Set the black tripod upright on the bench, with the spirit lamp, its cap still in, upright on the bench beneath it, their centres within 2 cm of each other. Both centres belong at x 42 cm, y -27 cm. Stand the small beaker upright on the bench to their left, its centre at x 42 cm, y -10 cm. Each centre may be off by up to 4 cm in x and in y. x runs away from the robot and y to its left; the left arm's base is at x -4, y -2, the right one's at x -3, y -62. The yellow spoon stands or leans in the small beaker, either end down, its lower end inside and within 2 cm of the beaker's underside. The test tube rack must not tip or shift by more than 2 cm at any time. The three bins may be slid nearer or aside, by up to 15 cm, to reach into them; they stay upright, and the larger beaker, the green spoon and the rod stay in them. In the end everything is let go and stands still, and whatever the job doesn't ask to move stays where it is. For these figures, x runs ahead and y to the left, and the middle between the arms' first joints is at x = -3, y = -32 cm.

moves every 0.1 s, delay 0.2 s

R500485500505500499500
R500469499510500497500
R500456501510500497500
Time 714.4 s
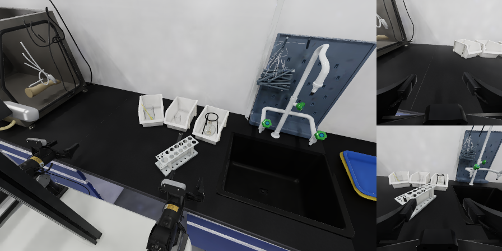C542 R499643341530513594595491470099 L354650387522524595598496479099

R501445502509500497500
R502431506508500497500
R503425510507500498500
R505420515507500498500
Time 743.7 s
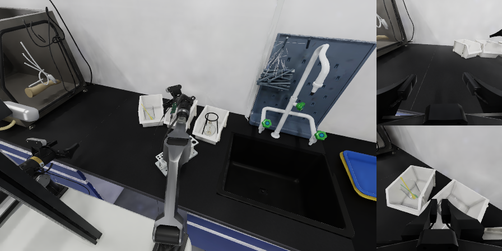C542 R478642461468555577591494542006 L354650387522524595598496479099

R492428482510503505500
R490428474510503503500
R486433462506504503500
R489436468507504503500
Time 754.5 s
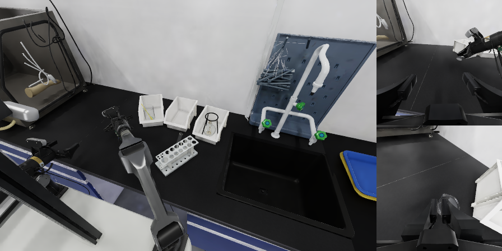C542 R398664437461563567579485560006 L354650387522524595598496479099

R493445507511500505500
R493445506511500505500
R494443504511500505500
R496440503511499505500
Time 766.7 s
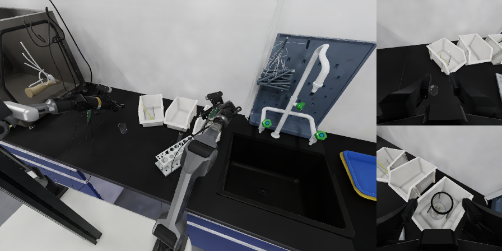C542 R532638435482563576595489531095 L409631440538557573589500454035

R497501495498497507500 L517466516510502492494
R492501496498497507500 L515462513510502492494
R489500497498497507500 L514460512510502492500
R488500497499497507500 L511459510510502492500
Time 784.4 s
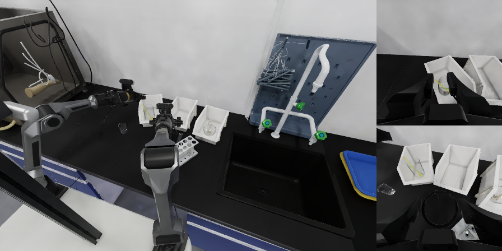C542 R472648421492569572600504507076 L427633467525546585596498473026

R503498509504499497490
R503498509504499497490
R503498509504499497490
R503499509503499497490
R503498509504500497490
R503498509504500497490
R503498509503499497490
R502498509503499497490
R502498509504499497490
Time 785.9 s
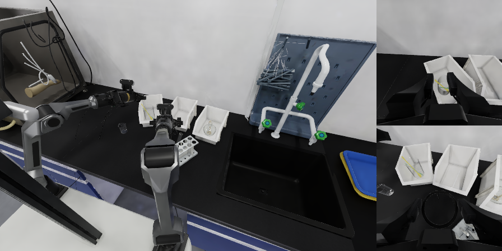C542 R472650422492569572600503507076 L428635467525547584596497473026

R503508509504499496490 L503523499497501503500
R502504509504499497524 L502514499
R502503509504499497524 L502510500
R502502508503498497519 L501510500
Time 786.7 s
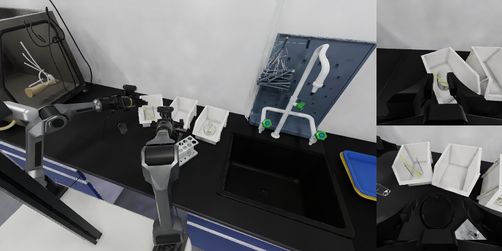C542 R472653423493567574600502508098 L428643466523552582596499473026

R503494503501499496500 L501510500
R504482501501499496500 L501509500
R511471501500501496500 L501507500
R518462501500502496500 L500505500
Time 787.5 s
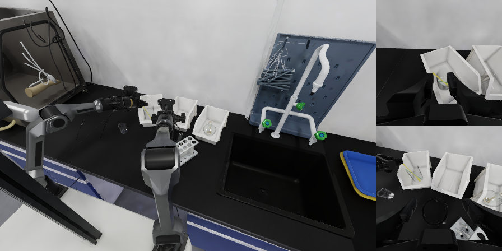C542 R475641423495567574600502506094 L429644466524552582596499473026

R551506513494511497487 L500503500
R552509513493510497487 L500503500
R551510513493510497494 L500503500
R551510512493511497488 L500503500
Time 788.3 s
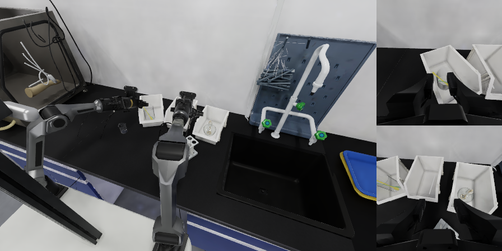C542 R502639429509574566599503483058 L429645466524552582596500473026

R551510507492511498495
R548513506492511498491
R543516504493509497491
R537516503493508497500
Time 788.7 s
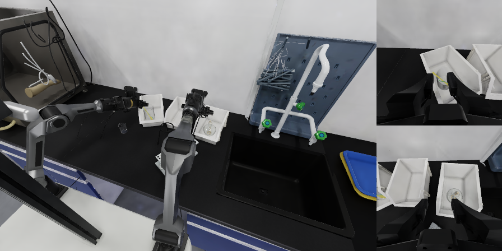C542 R516640433515579560596503472046 L429645466524553582596500472026

R532515502494507497500
R528511501495506497500
R523511500496505497500
R519511499496504497500
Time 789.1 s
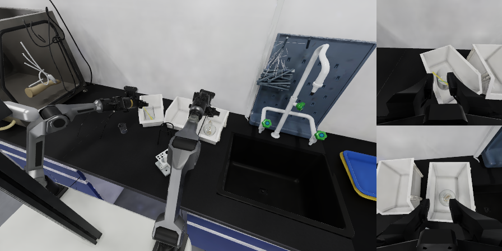C542 R525644435518582555593503464040 L429645466524553582596500473026

R516511498496503496500
R515510498497502496500
R516510497497502496500
R516509498497503496500
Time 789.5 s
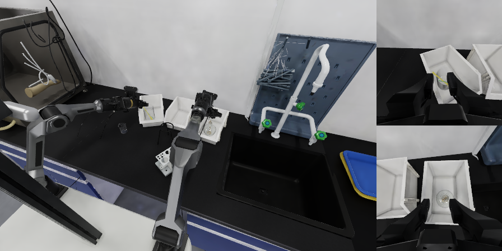C542 R527647435519583552592503462040 L429645466524553582596500473026

R515508498497503496500
R514506498498502496500
R512503497498501496500
R512501497498501496500
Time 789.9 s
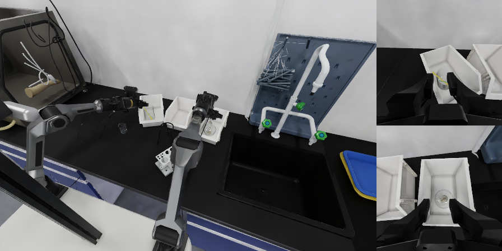C542 R529650436519584551592503461040 L429645466524553582596500473026

R511501497498501496500
R511501497498501496500
R510502496498501496500
R510502496498501496500
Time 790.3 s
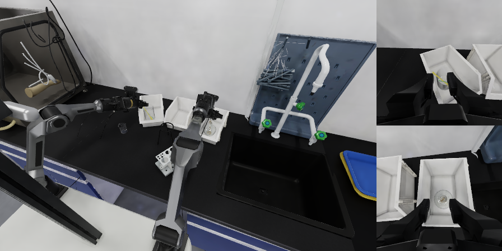C542 R529650436519584551592503461040 L429645466524553582596500473026

R510502496498501496500
R510502496498501496500
R510502496498501496500
R510502496498501496500
R510502496498501496500
R509501497498501497500
R507501498
R504501499
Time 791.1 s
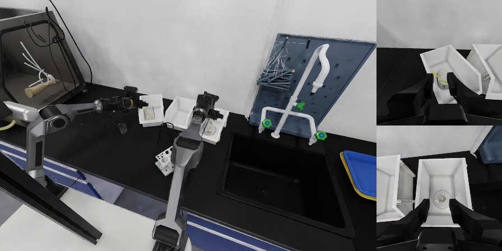C542 R530650435521584550592501460040 L429645466524553582596500473026

R502500500
hold
hold
R504511503499502500500 L500505502
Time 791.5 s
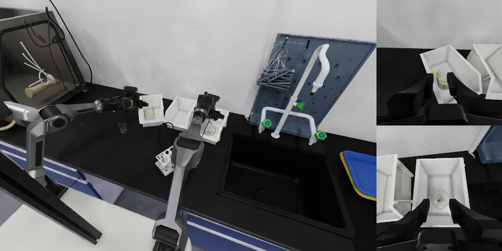C542 R531650435522584550592500460040 L429645466524553582596500473026

R506522507499504500500 L501510505
R506528508499504501500 L501514507
R506528509500504501500 L501516507
R504522508 L500514509
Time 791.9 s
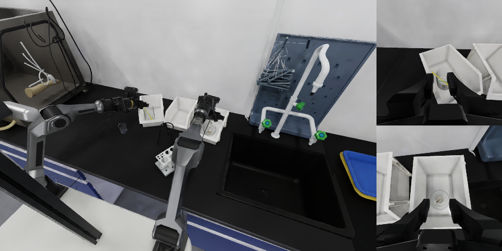C542 R532654435522585548591499458040 L429647467524553582596500472026

R503518506 L499511510500498500500
R502516504 L500506512
R502515503 L501499513
R502510503 L500497513501498498500
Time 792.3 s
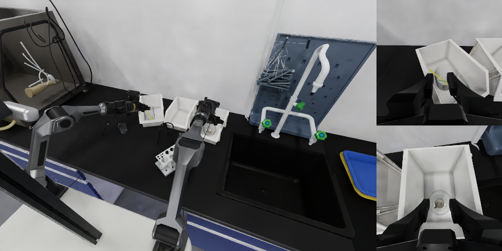C542 R533662437523585547590500456040 L431653468524553581596500471026

R502505502 L499496512500497497500
R501501501 L499496510499497497500
L499494509499497496500
L498494507499497496500
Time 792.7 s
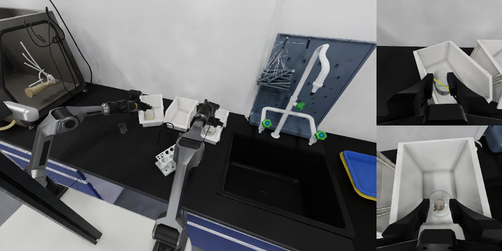C542 R533665437523585547590500456040 L432654472524553581596499472026

R501499501 L497493507499496496500
R501499501 L497493507500496496500
R501499501 L498493507500496496500
L497493507499496496500
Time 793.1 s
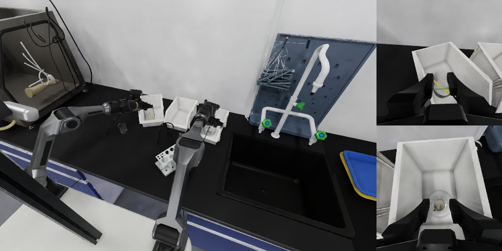C542 R533666437523585547590500456040 L433654473525553581596495473026

L497492507499495495500
L496492507499495495500
L496493507499496495500
L496493507499496495500
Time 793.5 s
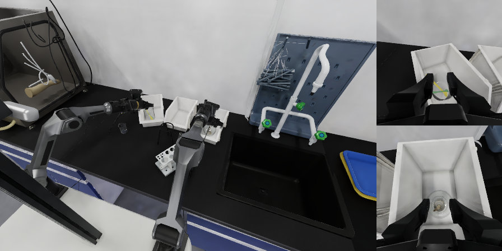C542 R533666438523585547590500456040 L434654475525553581597491476026

L496494507499496495500
L497493507499496495500
L497493507499496495500
L497493507499496495500
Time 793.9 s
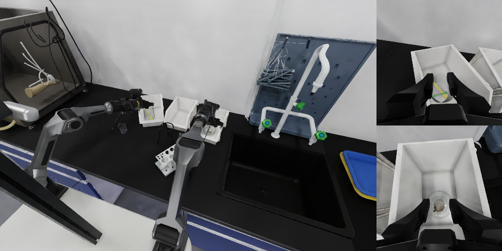C542 R534665438523585547590500456040 L434654476525553581597488478026

L496493507499496495500
L496493507499496495500
L496494507499495495500
L497493507499495495500
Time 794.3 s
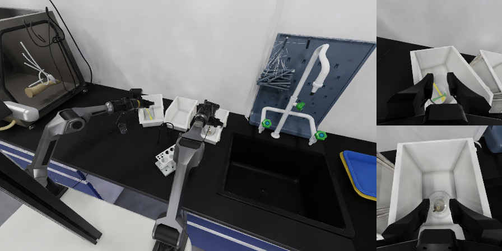C542 R534666438523585547590500456040 L434655477525553581597484480026

L497493507499496494500
L497493507499496494500
L497493507499496494500
L498492507500496494500
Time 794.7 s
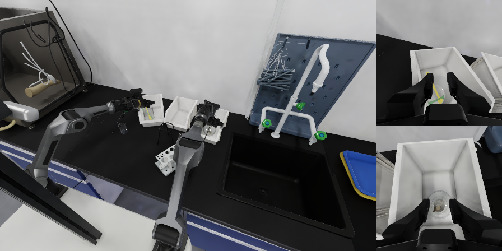C542 R534666438523585547590500456040 L435655479524553581597481483026

L498492506500496495500
L497491505500497496500
L497491504500498497500
L497490503500498497500
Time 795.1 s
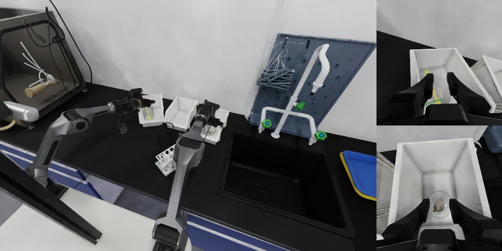C542 R534666438523585547590500456039 L435656480524553581596477486026

L497490503
L496490503
L496490503
L496490502
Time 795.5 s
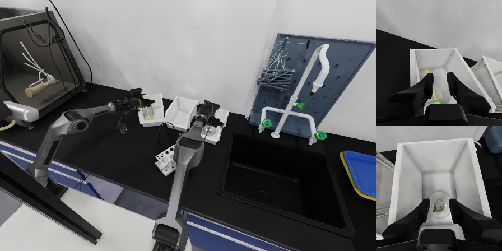C542 R534666438523585547590500456039 L435656481524553581596476487026

L496490502
L496490502
L496490502
L496490502
L497491502
L498491502
L499491501
L499491501
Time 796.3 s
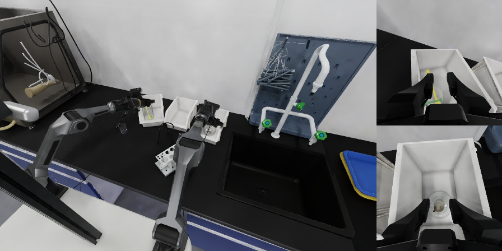C542 R534666438523585547590500456039 L434656481524553581596475488026

L499491501
L499491501
L499491501
L499491501
L499491501
L499491501
L500492501
L500493500
L501493500
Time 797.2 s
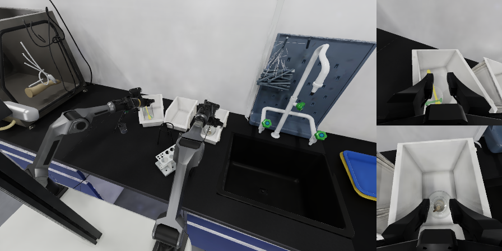C542 R534666438523585547590500456039 L434656481524553581596475489026

L501493500
L501493500
L500488496502504503500
L499483492503508506500
L498484494503513509500
L498487499504517510500
L499491502505519511500
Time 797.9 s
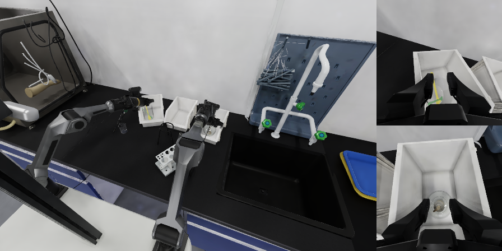C542 R534666438523585547590500456039 L433653480524554581597479485026

L500492503505520511500
L501491503506520511500
L502488503507520510500
L503486504507519509500
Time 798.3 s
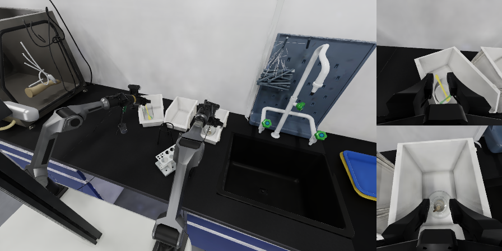C542 R534666438523585547590500456039 L430652481531557576594494466026

L502484505508518509500
L501484505507518508500
L500487505506518509500
L503491506505512504500
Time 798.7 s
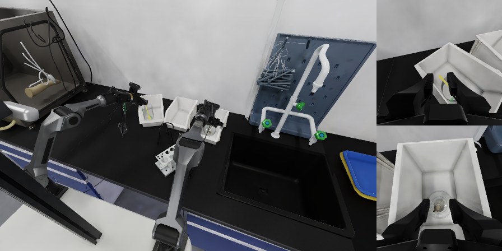C542 R534666438523585547590500456039 L429652482538559571584509447026

L507496508504506500500
L510503508502502497500
L511506507501500496500
L510504506501500496500
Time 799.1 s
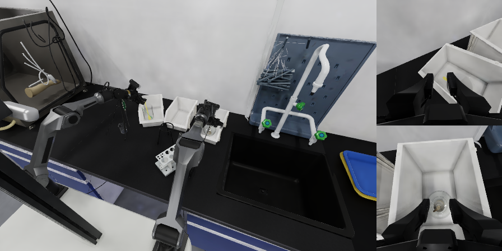C542 R534666438523585547590500456039 L428649483543560567575518436026

L510500506501500495500
L509498505501500495500
L509496504502499495500
L509496503501497493500
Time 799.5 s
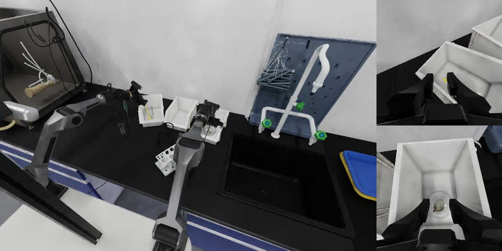C542 R534666438523585547590500456039 L429652485542561567575518436026

L510495503500494491500
L512495503500491490500
L513494503500489488500
L516494502499487488500
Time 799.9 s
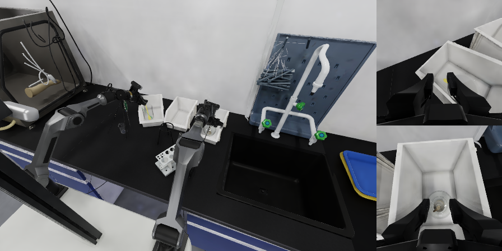C542 R534666438523585547590500456039 L428653485541561567578515439026

L516494502499487487500
L516494501499487487500
L515496501500488487500
L514497500500488488500
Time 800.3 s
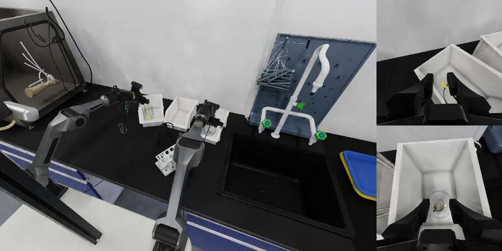C542 R534666438523585547590500456039 L430653486535560572587506452026

L514497500500488488500
L514496500500489489500
L514496500500490489500
L513497500500492491500
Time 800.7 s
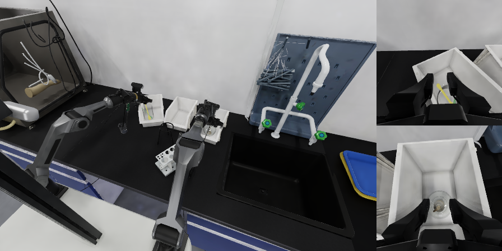C542 R534666438523585547590500456039 L432653486529558576594497466026

L511497500501494493500
L509497499501497495500
L508497499502500497500
L508496499502501498500
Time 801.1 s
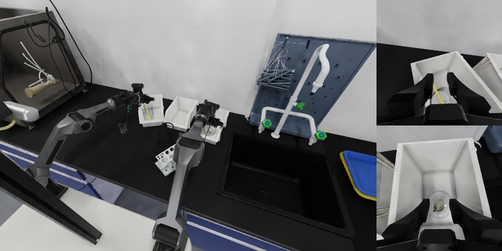C542 R534666438523585547590500456039 L433653486525557578597489477026

L508496499502502498500
L508496499502502498500
L508497499502502499500
L509497499502502499500
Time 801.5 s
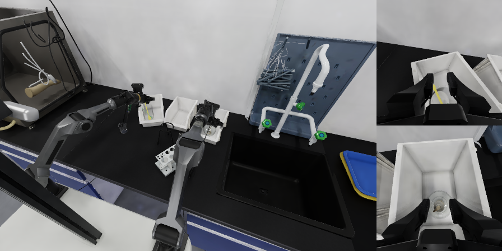C542 R534666438523585547590500456039 L433653486525557578597488478026

L509496499502502499500
L508496499502502499500
L508497498502502499500
L508497498502502499500
L508497498502502499500
L509497498502502498500
L508497498502502498500
L509497498502502499500
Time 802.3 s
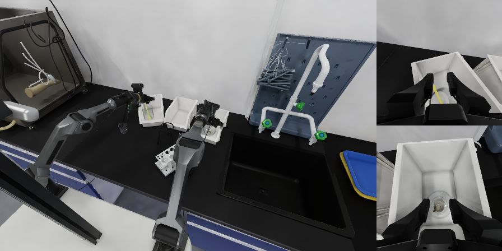C542 R534666438523585547590500456039 L433653487524557579597488478026

L509496498502503499500
L509495498502503499500
L509495499503503499500
L509495499502502498500
L509495499502502498500
L509495499502502499500
L508496498502503499500
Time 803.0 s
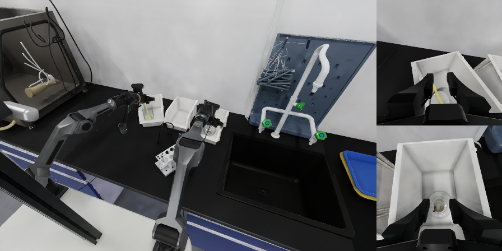C542 R534666438523585547590500456039 L433654487524557578597488479026

L508497498502503499500
L509497498502503499500
L509495498502503498500
L509495498502503498500
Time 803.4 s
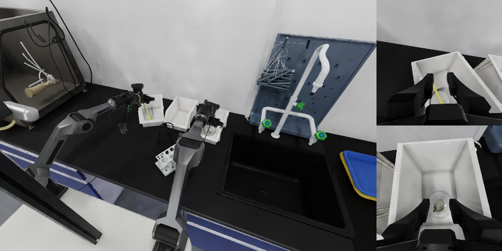C542 R534666438523585547590500456039 L433654487524557578597488479026

L509495498502503498500
L509493497504508502500
L508492497505513506500
L506491497506517509500
L504490498506518509500
L502490500507518509500
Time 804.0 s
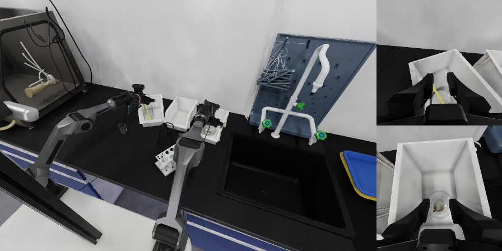C542 R534666438523585547590500456039 L434655486527558577595494471026

L502489501507518508500
L502489501507518508500
L502489500507518508500
L503489500507517508500
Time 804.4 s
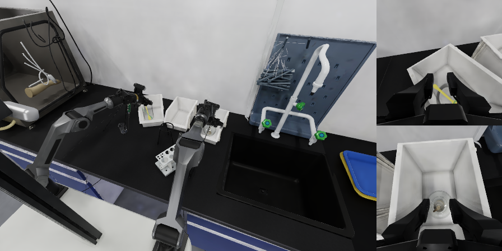C542 R534666438523585547590500456039 L434655485534560572587508452026

L503488500507517507500
L501490500505511503500
L500492500503505499500
L499494500502501497500
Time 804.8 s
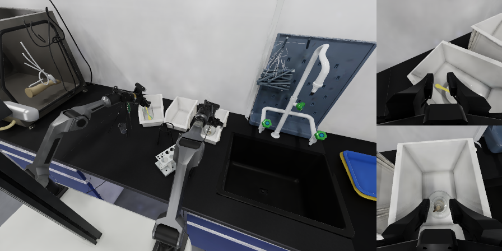C542 R534666438523585547590500456039 L433655484541562567574521436026

L499496500502500496500
L499494501502499495500
L500492502503499494500
L502489503503499494500
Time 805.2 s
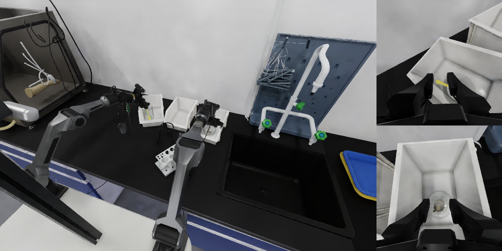C542 R534666438523585547590500456039 L431657483541563565571523433026

L503488503503499494500
L504488503503499494500
L504488503503499494500
L504488504503499494500
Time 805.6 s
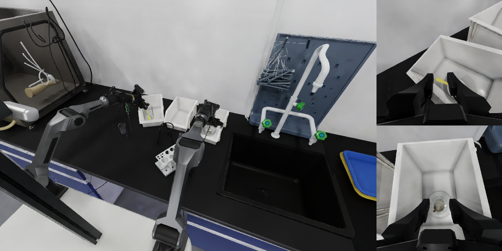C542 R534666438523585547590500456039 L431658483541563566571523433026

L504488504502499495500
L503488504502499495500
L503488503502499495500
L503491503502499495500
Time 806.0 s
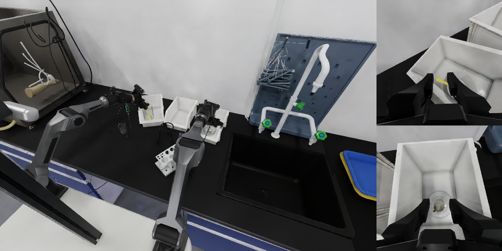C542 R534666438523585547590500456039 L431657483542563566571523433026

L504491503502499495500
L503491503502499495500
L504491502502499495500
L504490503502499495500
L504490503502499495500
L504490503502499495500
L504490503502499495500
L504490503502499495500
L503491503502499495500
L502492502502499496500
L501494502
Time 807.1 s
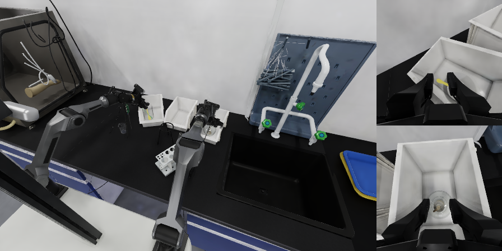C542 R534666438523585547590500456039 L431657483542562566572522434026

L500496501
L500497500
L500498500
L500498500
